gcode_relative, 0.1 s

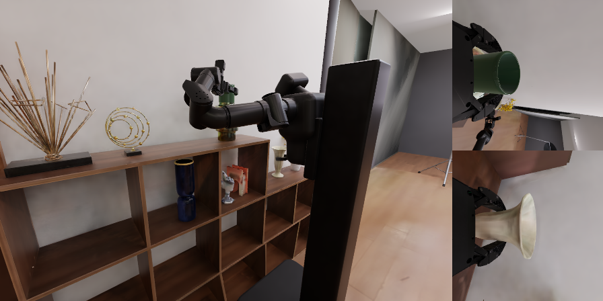R 461 -463 164, 94 30 -17, 31 -95 0, 80. L 444 110 677, 58 -79 -18, -80 -59 0, 95. Camera -498 862 614, 76 -60 -24, -62 -79 0

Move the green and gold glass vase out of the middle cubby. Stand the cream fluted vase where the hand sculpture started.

T1 G91 G1 X1.0 Y-0.5 Z1.9 A0.0 B-0.3 C-0.1 S97.0
T2 G91 G1 X-0.2 Y-0.2 Z-2.3 A0.2 B0.2 C0.0 S105.2
